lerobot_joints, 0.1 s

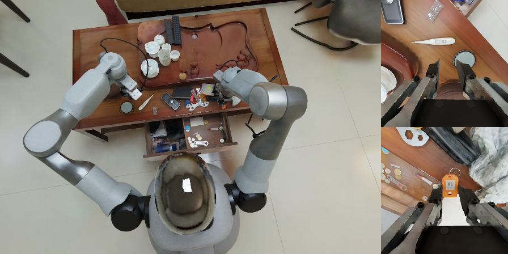R joints -99 -79 33 101 130 -34 -21, 450 -250 329, -1 0 -100, 56 -83 0, 25. L joints 120 52 -87 -82 -22 -14 79, 530 219 409, 0 0 -100, -64 77 0, 28. Camera 71 -14 1398, 25 -4 -97, -14 -99 0
{"right_j1.pos": -99.3, "right_j2.pos": -78.9, "right_j3.pos": 33.1, "right_j4.pos": 100.5, "right_j5.pos": 129.6, "right_j6.pos": -34.4, "right_j7.pos": -20.7, "right_grip.pos": 27, "left_j1.pos": 120.1, "left_j2.pos": 52.0, "left_j3.pos": -86.6, "left_j4.pos": -81.8, "left_j5.pos": -21.6, "left_j6.pos": -14.1, "left_j7.pos": 78.6, "left_grip.pos": 30}

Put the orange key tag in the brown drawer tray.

{"right_j1.pos": -92.6, "right_j2.pos": -78.2, "right_j3.pos": 33.9, "right_j4.pos": 106.2, "right_j5.pos": 118.7, "right_j6.pos": -32.3, "right_j7.pos": -26.1, "right_grip.pos": 11, "left_j1.pos": 120.1, "left_j2.pos": 52.0, "left_j3.pos": -86.6, "left_j4.pos": -81.8, "left_j5.pos": -21.6, "left_j6.pos": -14.1, "left_j7.pos": 78.6, "left_grip.pos": 30}
